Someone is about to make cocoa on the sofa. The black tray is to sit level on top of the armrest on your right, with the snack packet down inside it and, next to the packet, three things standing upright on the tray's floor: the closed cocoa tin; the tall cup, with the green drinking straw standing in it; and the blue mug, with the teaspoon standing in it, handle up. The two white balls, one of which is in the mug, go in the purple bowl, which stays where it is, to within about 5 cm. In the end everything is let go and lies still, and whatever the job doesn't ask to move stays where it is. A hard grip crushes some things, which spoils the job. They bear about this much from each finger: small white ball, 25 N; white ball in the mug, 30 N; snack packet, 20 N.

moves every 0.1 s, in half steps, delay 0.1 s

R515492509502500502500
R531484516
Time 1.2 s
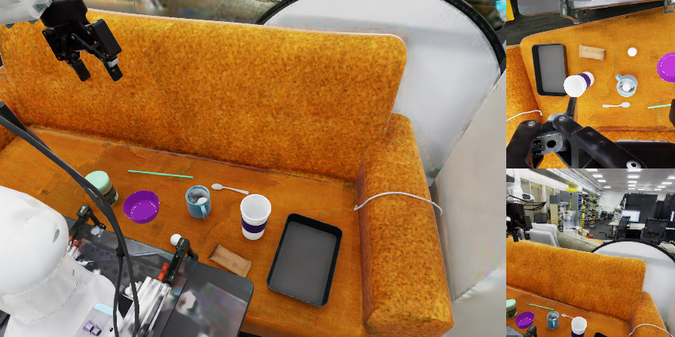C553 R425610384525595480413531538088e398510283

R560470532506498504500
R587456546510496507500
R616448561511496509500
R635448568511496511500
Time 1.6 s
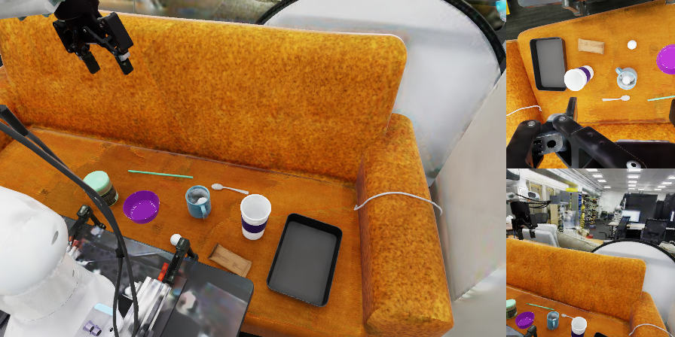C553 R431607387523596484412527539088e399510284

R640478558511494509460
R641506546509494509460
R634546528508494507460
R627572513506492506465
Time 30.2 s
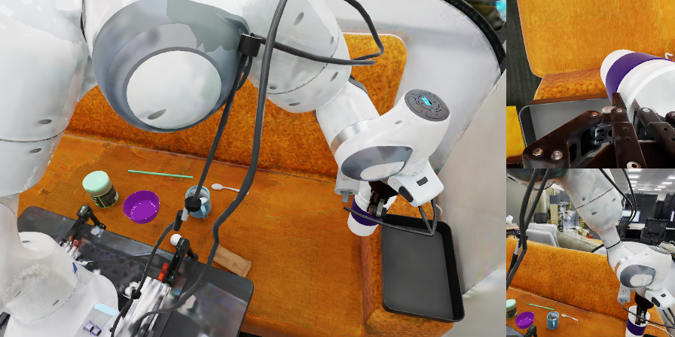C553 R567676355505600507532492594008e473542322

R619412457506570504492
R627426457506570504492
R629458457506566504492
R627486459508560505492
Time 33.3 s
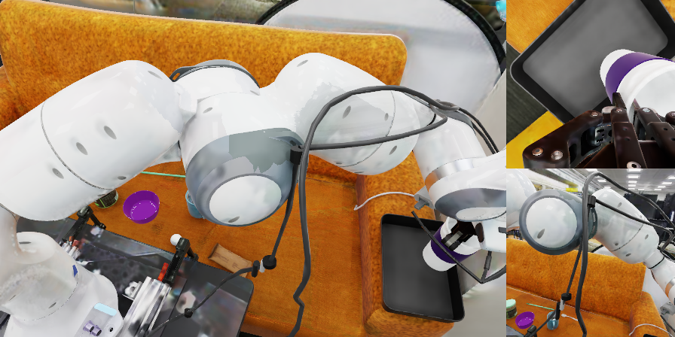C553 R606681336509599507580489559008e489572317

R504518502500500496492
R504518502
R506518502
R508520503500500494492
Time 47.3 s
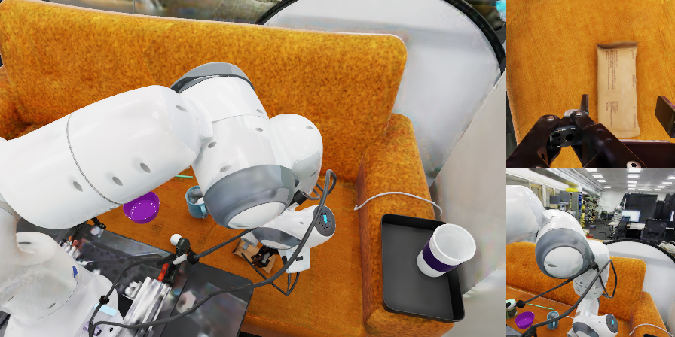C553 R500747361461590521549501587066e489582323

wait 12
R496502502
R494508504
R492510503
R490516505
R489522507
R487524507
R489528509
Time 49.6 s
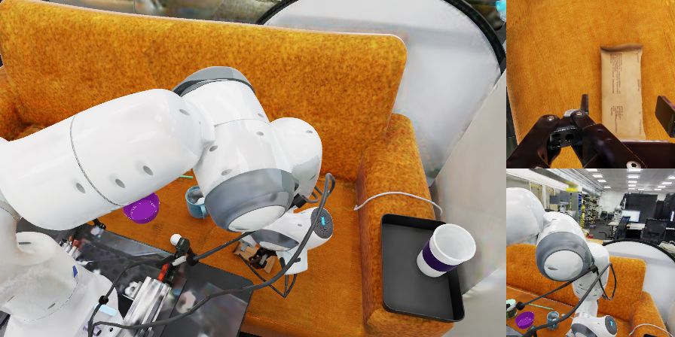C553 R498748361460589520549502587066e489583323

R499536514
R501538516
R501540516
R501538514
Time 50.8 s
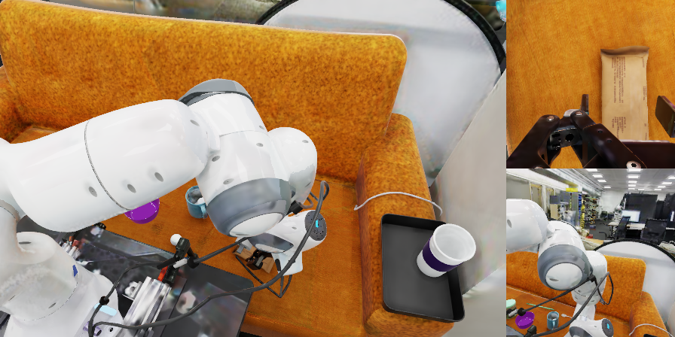C553 R495755363459589520548502588066e489590324

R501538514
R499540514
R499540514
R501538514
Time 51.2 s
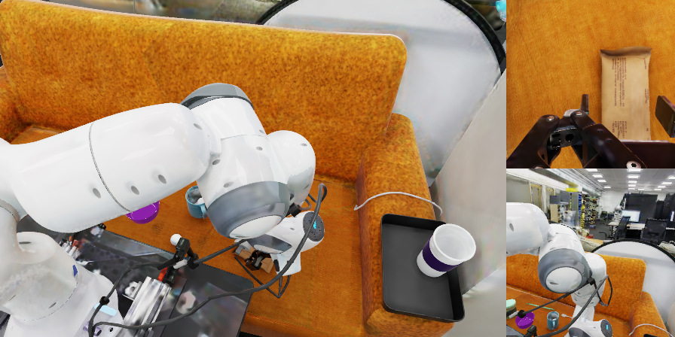C553 R495757364459589520548502588066e489592324

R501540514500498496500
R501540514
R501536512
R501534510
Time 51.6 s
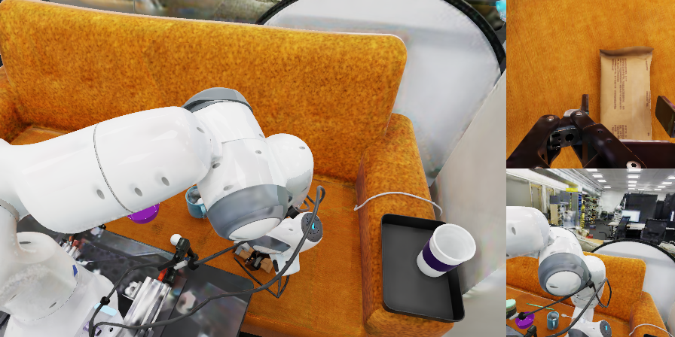C553 R494760364459589520548502588066e489595325

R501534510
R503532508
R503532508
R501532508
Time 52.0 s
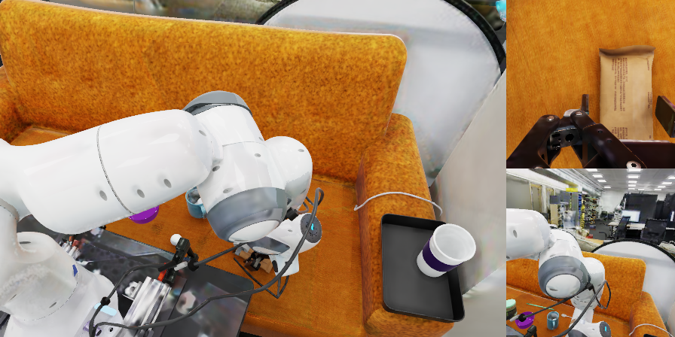C553 R494762365459589520548502588066e488596325

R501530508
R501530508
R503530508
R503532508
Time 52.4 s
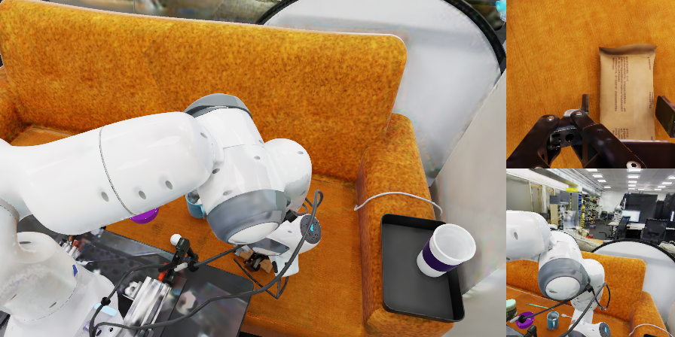C553 R494763365459589520548502588066e488597325

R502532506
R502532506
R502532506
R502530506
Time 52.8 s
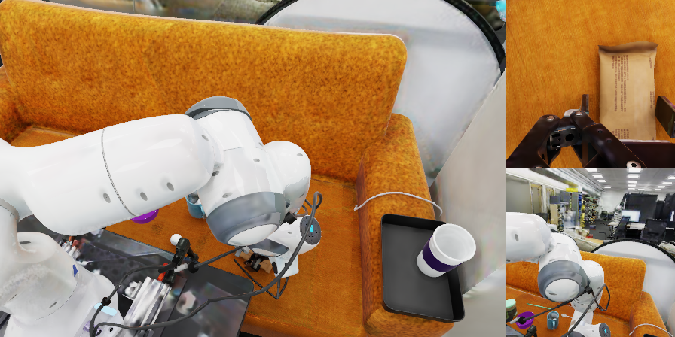C553 R494764365460589520548502588066e488599325

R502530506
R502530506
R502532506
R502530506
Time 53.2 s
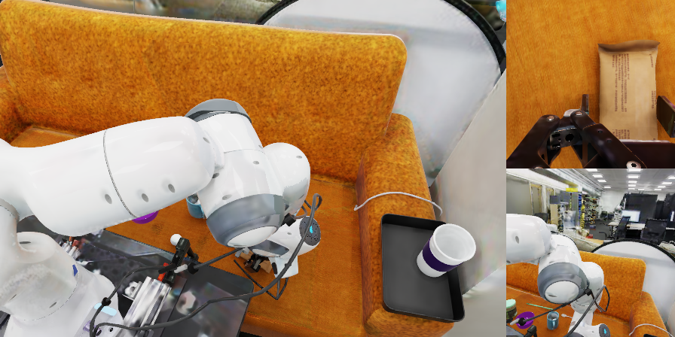C553 R494765365460589520548502588066e488600325

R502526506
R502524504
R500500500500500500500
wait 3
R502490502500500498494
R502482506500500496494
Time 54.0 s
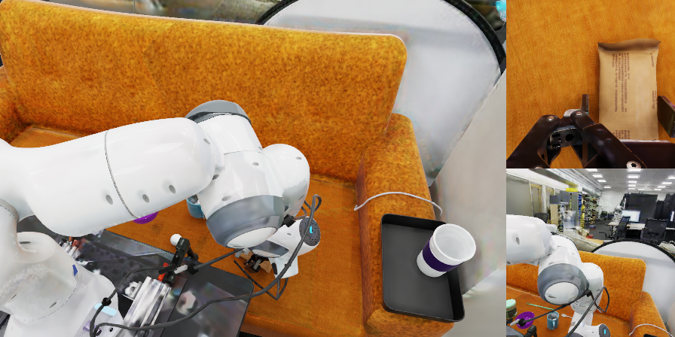C553 R494766365460589520548502588066e488600325

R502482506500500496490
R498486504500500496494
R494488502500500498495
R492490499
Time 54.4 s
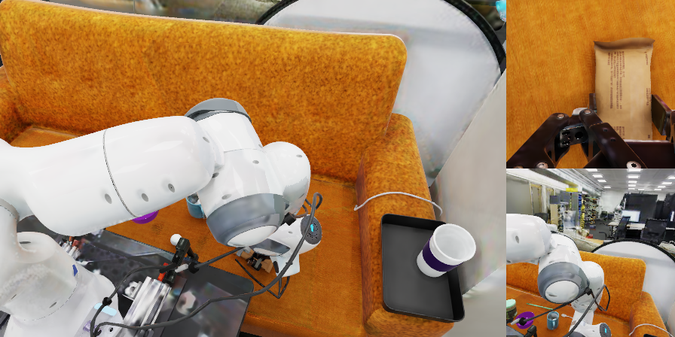C553 R495764366460589521548501588054e488599325

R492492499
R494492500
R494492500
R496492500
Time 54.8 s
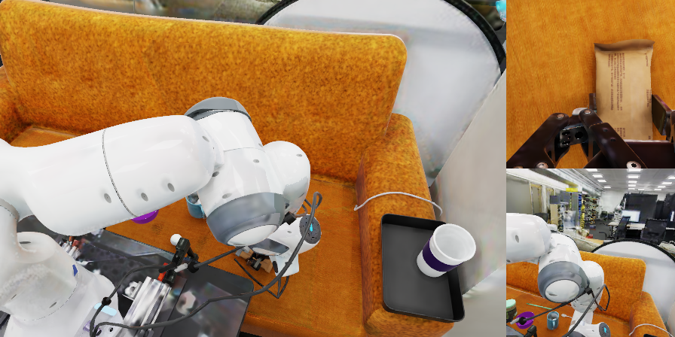C553 R495764366461590521548501588054e488599325

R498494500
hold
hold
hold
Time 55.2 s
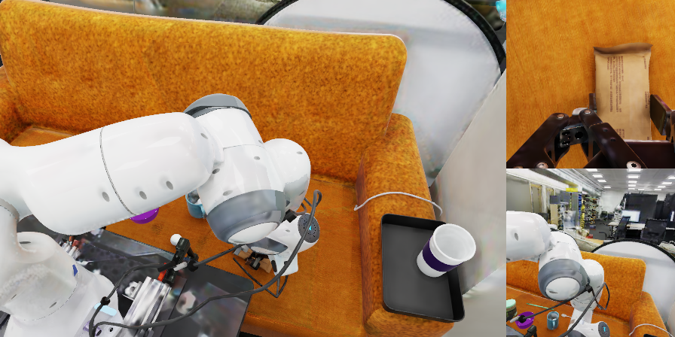C553 R494763366461590521548501588054e488598325

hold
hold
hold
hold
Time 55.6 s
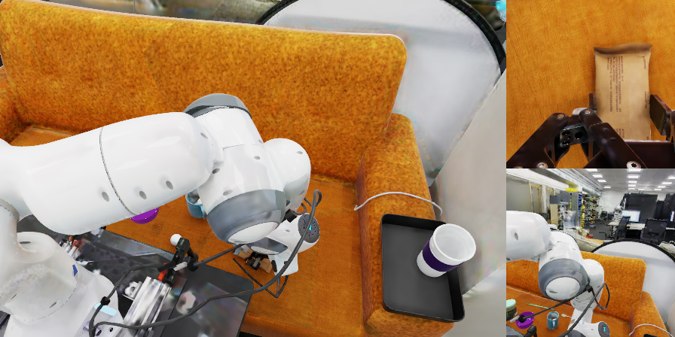C553 R494763366461590521548500588054e488598325

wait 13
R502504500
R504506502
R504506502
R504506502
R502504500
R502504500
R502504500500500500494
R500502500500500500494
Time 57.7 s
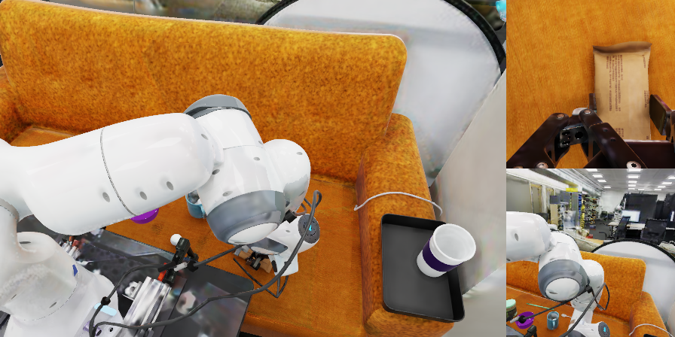C553 R494763366461590521548500588053e488598325

hold
R500500500
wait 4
R498500500500498500506
R498500500498498500506
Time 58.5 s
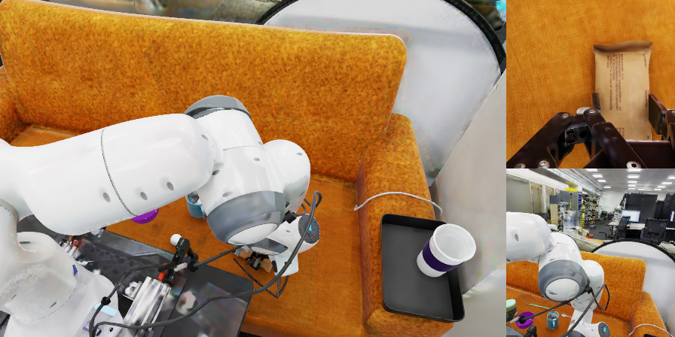C553 R495764366461590521548500588049e488598326

hold
hold
R500498498500500500506
R500498496500500500506
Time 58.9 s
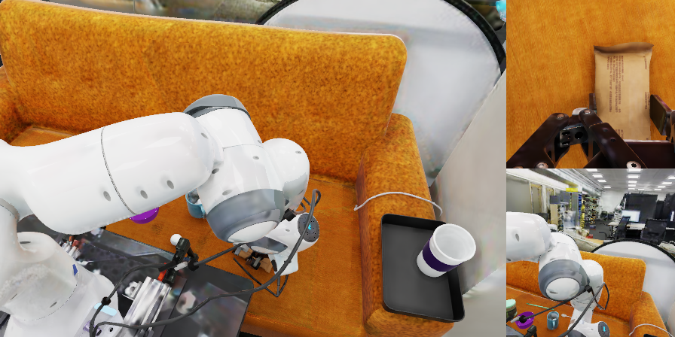C553 R494764366461590520547500588056e488598326

hold
hold
R500498498500502500493
R500498500500502500493
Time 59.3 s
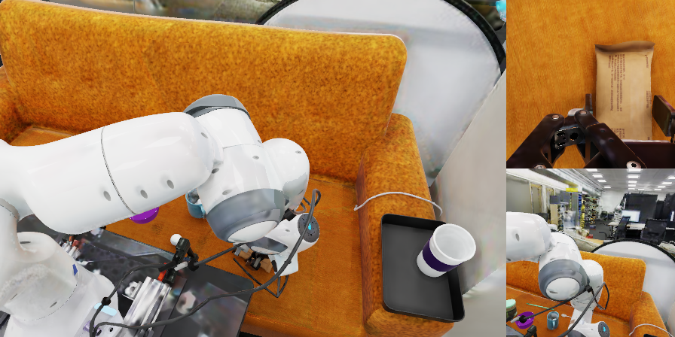C553 R494764366461590520547501588059e488598326

R500498500500502500488
R500498500500502500493
R500498500500502500495
hold
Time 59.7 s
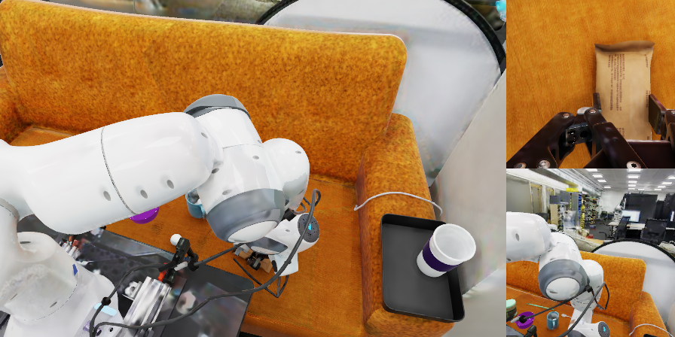C553 R494764366461590520547501588047e488598326

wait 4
R498498502
R498498502
R498498502
R498498502
R498498502
R498498502
hold
hold
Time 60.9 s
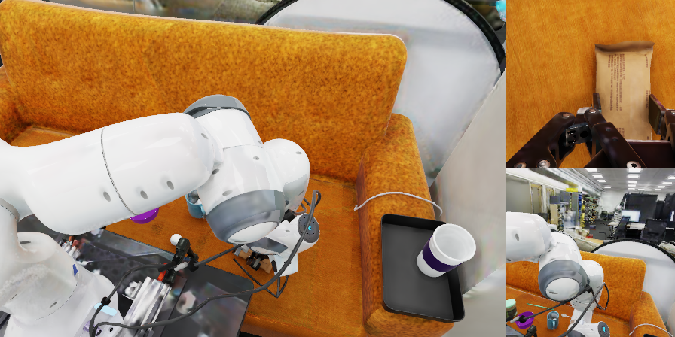C553 R495764366462590520548501588047e488598326

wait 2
R502486498
R504474498
R506450496
R510428495
R515408493
R519396489
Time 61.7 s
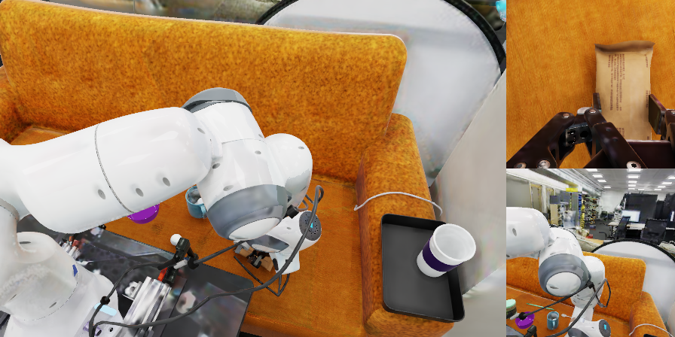C553 R496757366462590521548500588047e489592325

R539392489498510502500
R559394488496520502500
R591400485494534502500
R618406481492542499500
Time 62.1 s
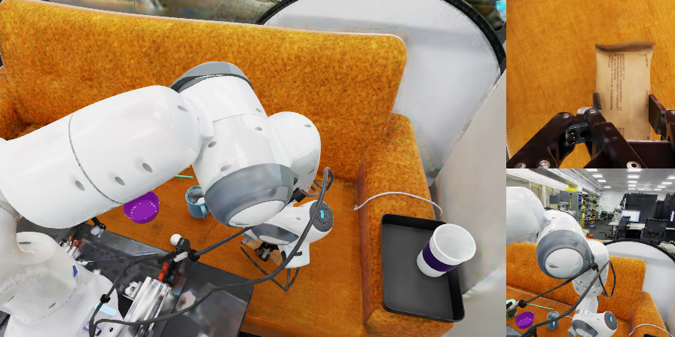C553 R504745365466591523554499584047e489581323

R631408467492548501500
R633406462494552502500
R634404454496554502500
R632402450498554502500
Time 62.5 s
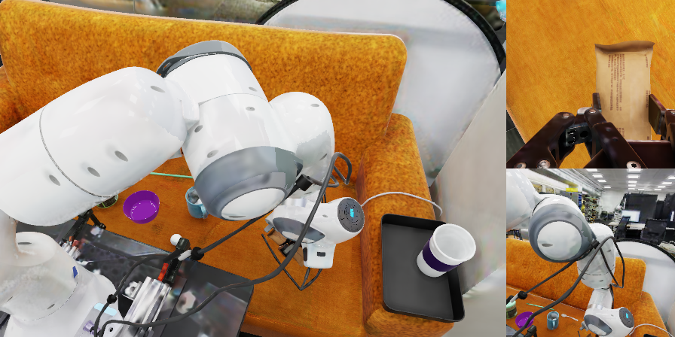C553 R526730360475593528576501565047e488570319

R630400443500554504500
R628398443500554504500
R629398441502556504500
R629398441502556504500
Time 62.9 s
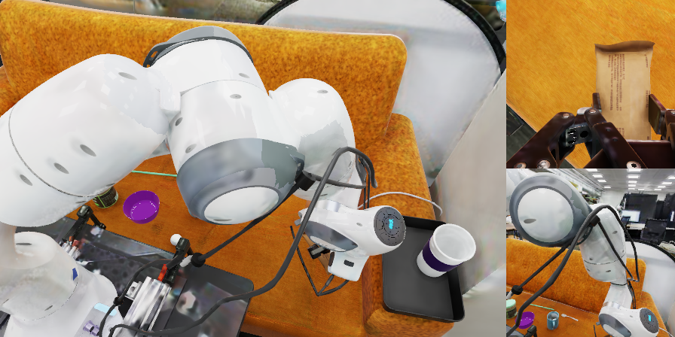C553 R543717351484593533590501543047e487563314

R630406443504554504500
R632412444504554504500
R640430446506554504500
R646446447508554505500
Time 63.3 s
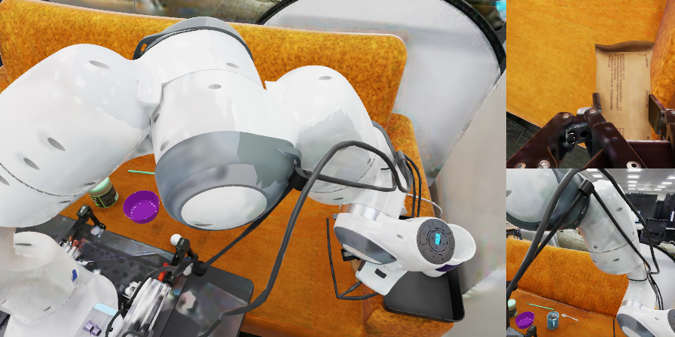C553 R565702339496593537599501510047e486558309

R646478455510550505500
R647508459512546505500
R616546476510532505500
R587574488506520502500
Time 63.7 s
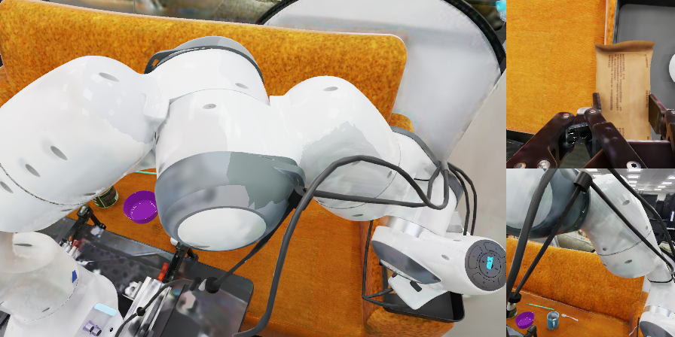C553 R582696331504592540599502487047e488562306

R554582504504510502500
R537576513
R529550514
R527526514
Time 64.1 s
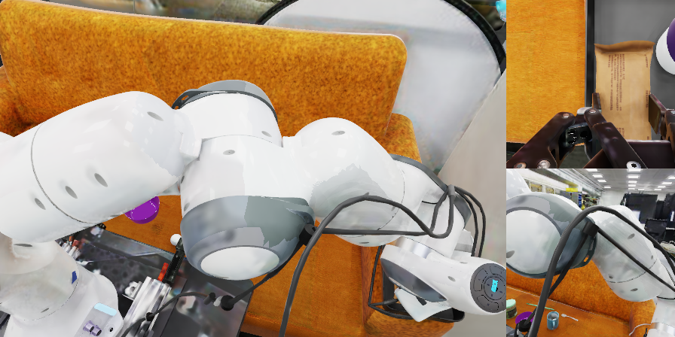C553 R587708329505591541598504480047e491573304

R525510514
R523502514
R519502513
R517504513
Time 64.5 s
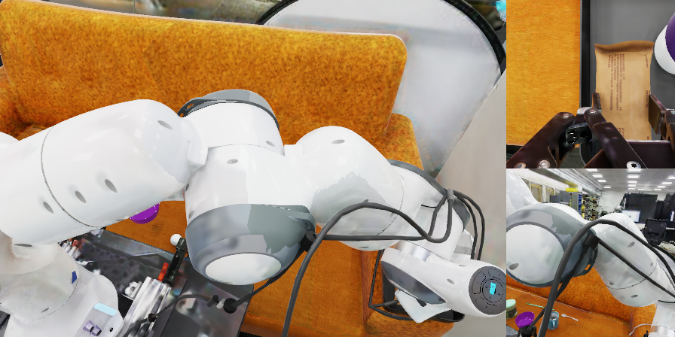C553 R589708329506591541598503479047e492576304

R513506511
R511504509
R508502503
R506500498
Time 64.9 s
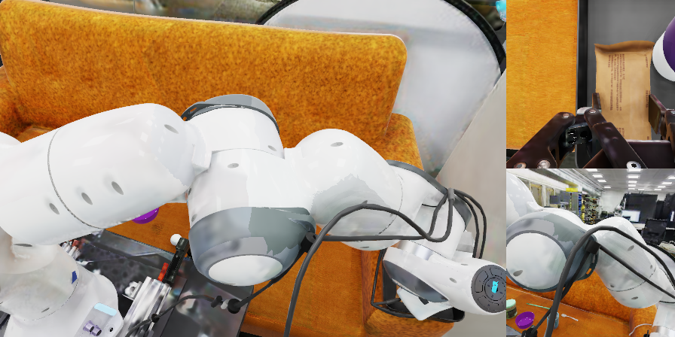C553 R590709331505591542598503480047e492578305

hold
hold
hold
hold
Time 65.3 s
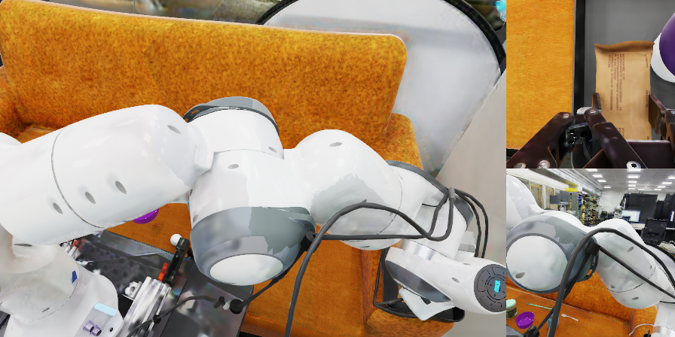C553 R591709331506591542598503480047e492579305

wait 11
R496508502
R496516502
R498528502
R500536502
R504546502
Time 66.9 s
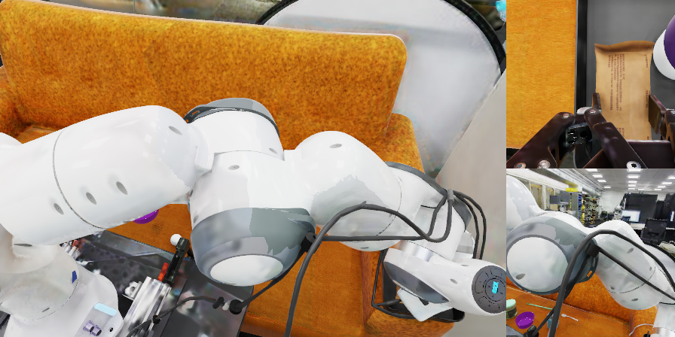C553 R589711331504591542598504480047e493580305

R510552503
R518552503
R522550504500502494500
R524542504500502494500
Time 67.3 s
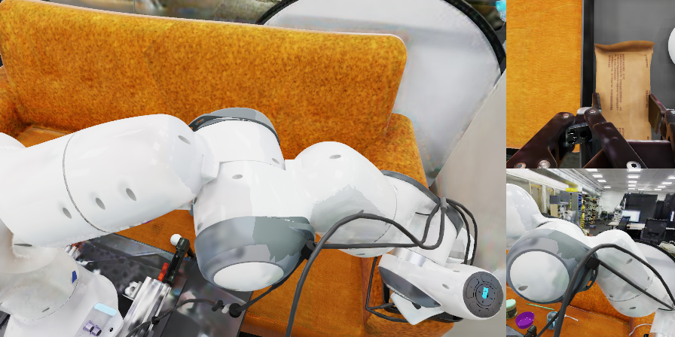C553 R588718330503591541598506480047e493584305

R524536504501502492500
R524524504500502494500
R522516504500502494500
R522510504500500494500
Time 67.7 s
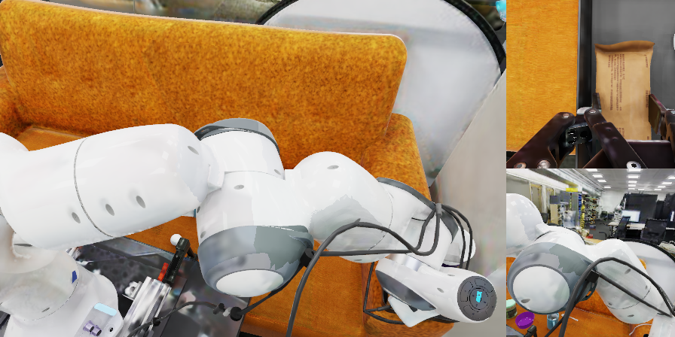C553 R588721330503591541598506480047e493588305

R522508504500500494500
R520506503500500494500
R520508503500500494500
R516508503
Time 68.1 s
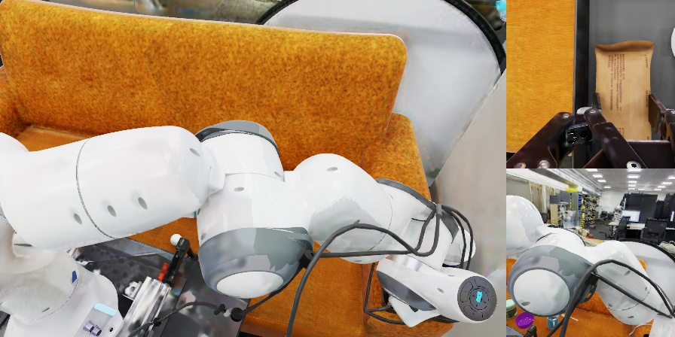C553 R589721331504591542598505480047e493589305

R512506501
R508504501
R504502498
hold
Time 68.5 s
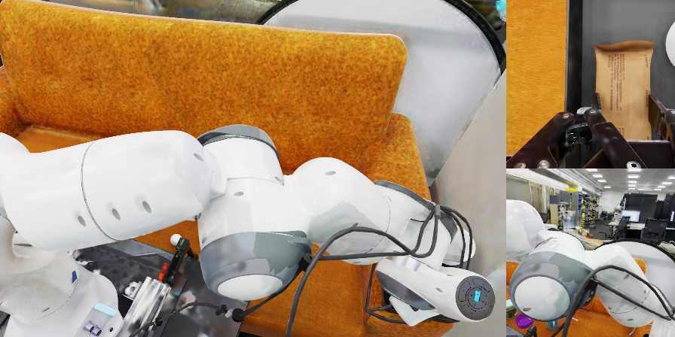C553 R591722331506591542598503480047e493591305

hold
R498498498
R496498498
R496498500
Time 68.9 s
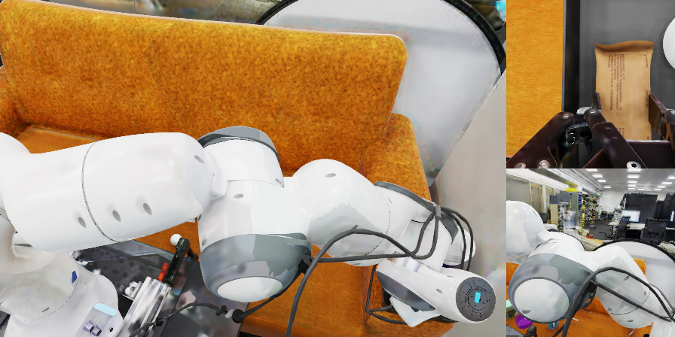C553 R591722331506591542598503480047e493591305

R496498500
R496498500
R496498500
R496498500
R496498500
R496498500
R496498498
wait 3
R496498500500500500509
R496498500500500500509
R498496500500502500507
R498496500
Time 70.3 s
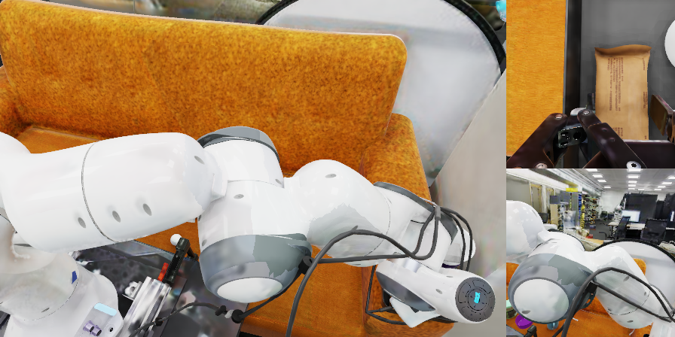C553 R591722331506591542598503480056e493591305

hold
hold
hold
hold
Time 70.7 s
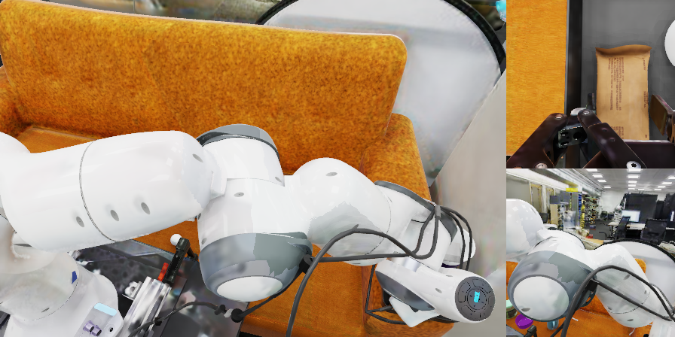C553 R590722331506591541598503480056e493590305

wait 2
R502488502
R502476502
R502450502
R500430502
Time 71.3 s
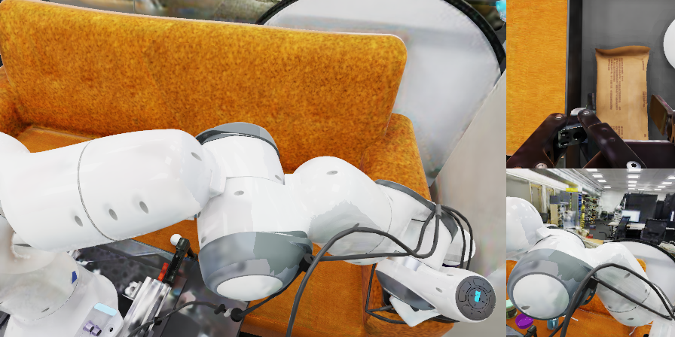C553 R591720331506591541598502480056e493587305

R492418503500496500500
R483414507500494500500
R455432519498478496500
R428450531497464492500
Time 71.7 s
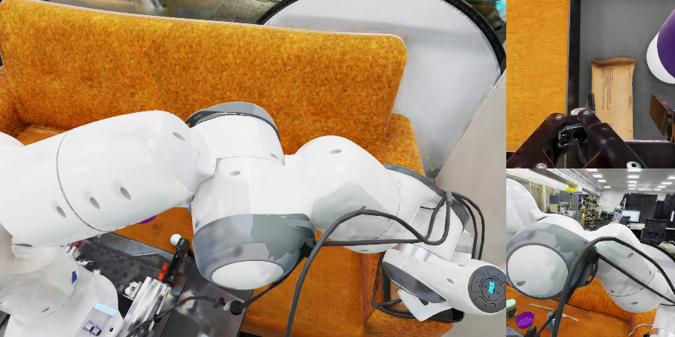C553 R591708332507591542598500482056e492578305

R398476545493446487500
R380492553491436481500
R368502556488428479500
R364504554488424477500
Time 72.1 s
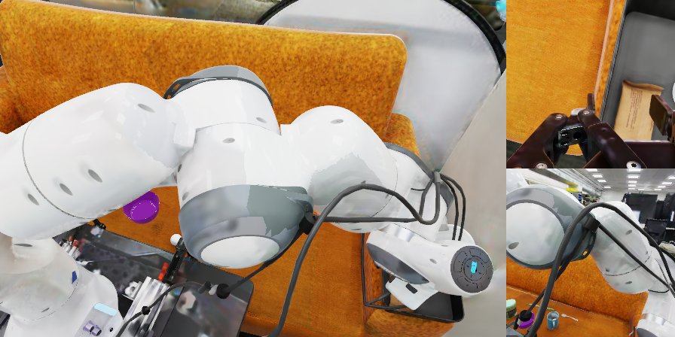C553 R577706340503591542599491511056e490567307

R364502552488424477500
R368498548488424475500
R370498545490424475500
R371498543490422475500
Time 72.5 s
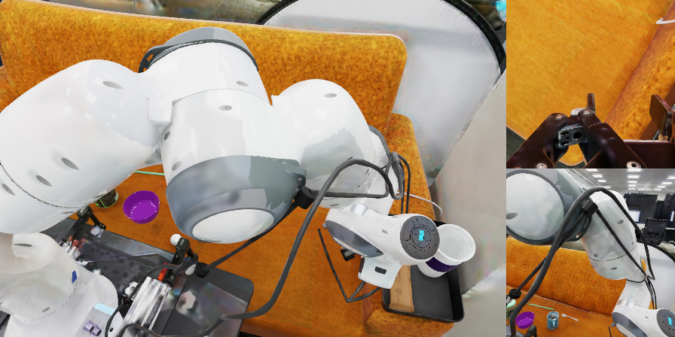C553 R560708350500592539588482543056e487560309

R373498539492422477532
R375498537494422477532
R377498535498422478529
R377500533500422478519
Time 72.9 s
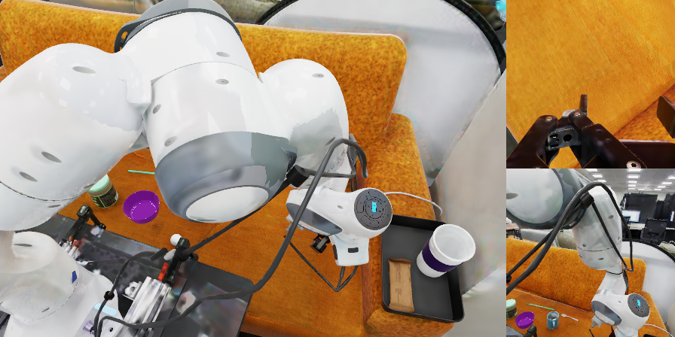C553 R538708359495594535558474577078e484554310

R379500531499424480510
R379502531499424480500
R381502531501422480500
R381502533503422480500
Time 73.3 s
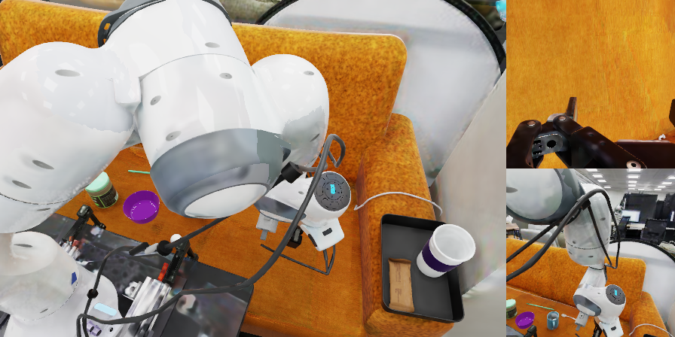C553 R521709366492594533526470592088e483552310

R383502532503422482500
R384504530503424482500
R386504530503424482500
R385506532503422482500
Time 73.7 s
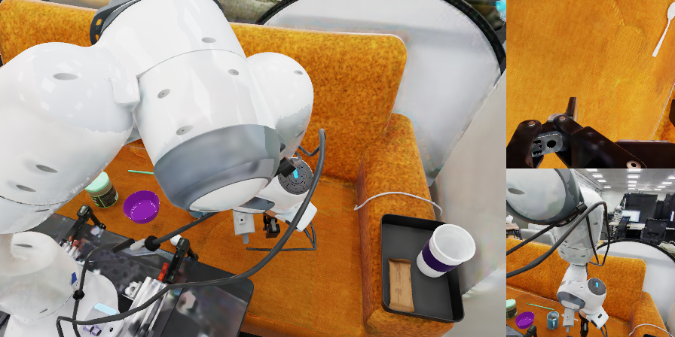C553 R501710372486594532485466593088e482551311

R385508536503422482500
R387510538503422482500
R387510538503422482500
R389510540503422482500
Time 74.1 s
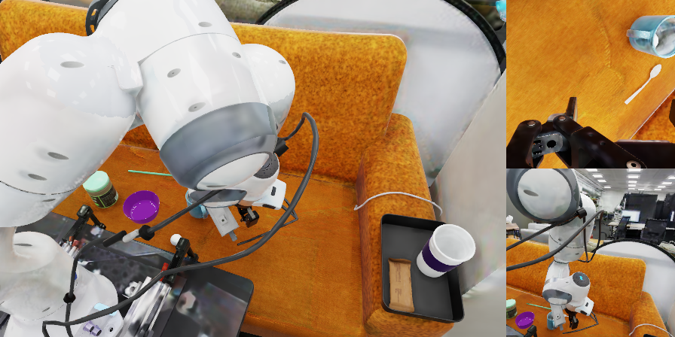C553 R481710378481594528448466578088e481551317

R391512538503422482500
R393514536503422480500
R397516535503422480500
R399516535503422480500
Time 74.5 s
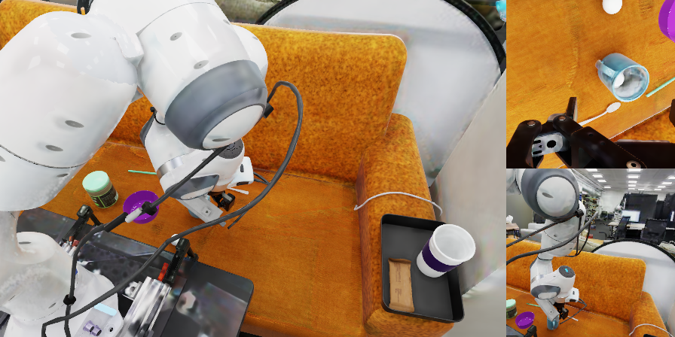C553 R458711386477595523416469545088e475551331

R401516537503422480500
R403514539505422480500
R403514541507422480500
R405512541507422480500
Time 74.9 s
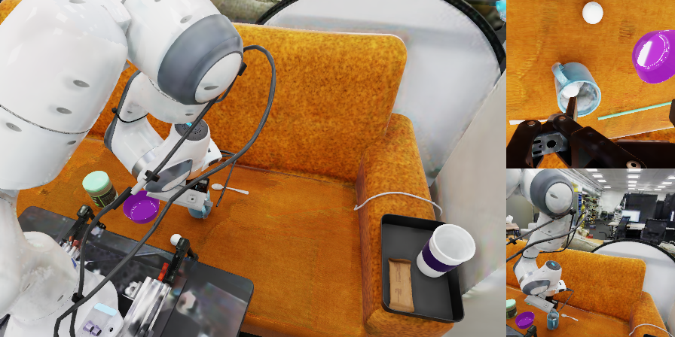C553 R438712392476595518404474508088e466552345

R407514543507422482500
R408514547509422483500
R410514556511422485500
R409516560513422485500
